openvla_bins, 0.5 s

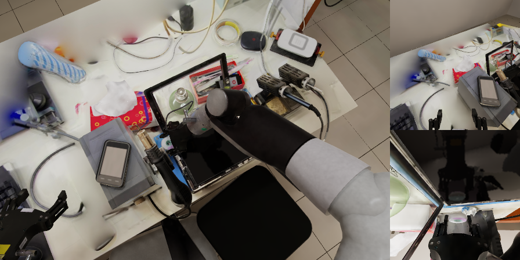R -80 38 716, -59 39 71, 29 92 -26, 44. L -299 133 488, 1 -52 86, 100 5 2, 69. Camera 756, 3 -24 -97

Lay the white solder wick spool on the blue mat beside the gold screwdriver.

150 124 128 117 127 147 103 128 128 128 128 128 128 255
